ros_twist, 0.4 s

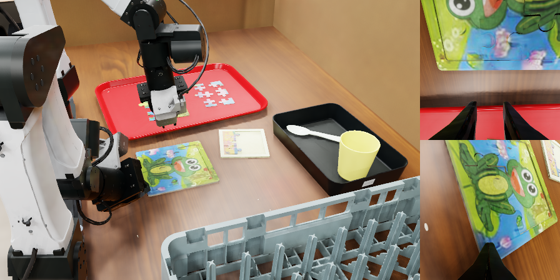R 155 0 18, 64 45 -62, 76 -31 57, 0. L 236 154 64, 10 -2 -99, -99 3 -10, 23. Camera 101 -631 570, 23 78 -58, 96 -28 0

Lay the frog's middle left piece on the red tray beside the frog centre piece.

right_twist: {linear: {x: 0.000, y: 0.000, z: 0.000}, angular: {x: -0.01, y: 0.00, z: 0.01}}
right_gripper: {position: 0.000}
left_twist: {linear: {x: -0.009, y: -0.114, z: -0.033}, angular: {x: -0.05, y: 0.08, z: 0.03}}
left_gripper: {position: 0.024}
